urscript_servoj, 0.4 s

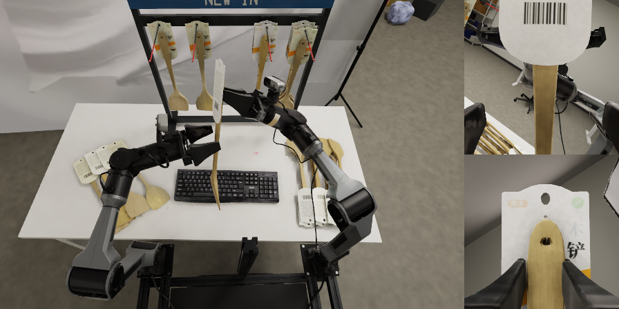R joints 18 98 -94 -55 -66 109, 284 41 576, 0 85 53, 83 29 -47, 27. L joints -7 62 -63 -91 66 56, 221 76 483, 31 -95 6, -83 -24 50, 99. Camera -146 24 1016, 51 0 -86, 0 -100 0
servoj([0.3214, 1.7114, -1.6325, -0.9535, -1.1449, 1.9016]) # right
rq_move(185) # right
servoj([-0.1169, 1.0851, -1.0984, -1.5937, 1.1605, 0.9709]) # left
rq_move(1) # left

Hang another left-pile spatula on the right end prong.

servoj([0.3209, 1.6148, -1.4215, -0.8622, -1.0335, 1.5984]) # right
rq_move(255) # right
servoj([0.0609, 1.0387, -1.0356, -1.4810, 1.1521, 0.8720]) # left
rq_move(0) # left
